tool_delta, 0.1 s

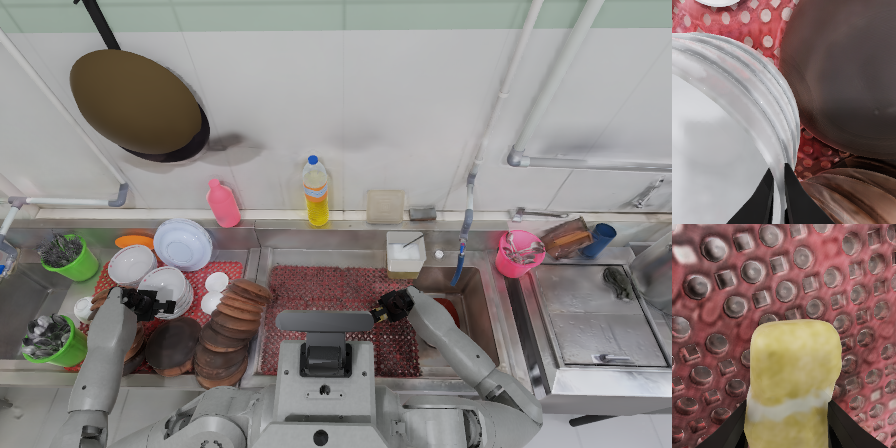R 164 1354 529, -26 96 12, -45 -23 86, 45. L -658 1249 500, 3 98 20, -8 20 -98, 6. Camera 1651, -2 82 57, 100 2 0

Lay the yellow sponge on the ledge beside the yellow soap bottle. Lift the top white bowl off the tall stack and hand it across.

R507505481500500500455 L498492476500500499494
